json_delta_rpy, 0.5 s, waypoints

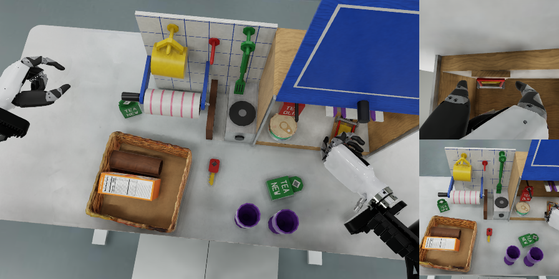R 452 -292 43, 81 -21 -55, 23 97 -2, 64, tips -3 127 207, 1 192 208, -19 118 166, -41 124 160, -62 131 156. L 469 337 173, 53 -75 -41, 84 39 38, 30, tips 13 118 201, 14 168 216, 27 115 170, 49 119 164, 70 124 158. Camera 176 0 757, 32 3 -95, 13 -99 1

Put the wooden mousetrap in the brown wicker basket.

{"right": {"position": {"x": 15.5, "y": -3.0, "z": -9.8}, "rotation": {"roll": 0.1, "pitch": -0.2, "yaw": 0.1}, "grip": 0.75, "thumb": {"thumb_x": 0.0, "thumb_y": 0.1, "thumb_z": 0.0}, "index": {"index_x": 0.0, "index_y": -0.1, "index_z": 0.0}, "middle": {"middle_x": 0.0, "middle_y": 0.0, "middle_z": -0.1}}, "left": {"position": {"x": -0.1, "y": -0.2, "z": 0.1}, "grip": 0.36, "thumb": {"thumb_x": 0.0, "thumb_y": 0.4, "thumb_z": -0.1}, "index": {"index_x": 0.0, "index_y": -0.4, "index_z": 0.0}, "middle": {"middle_x": 0.0, "middle_y": 0.0, "middle_z": -0.1}}}
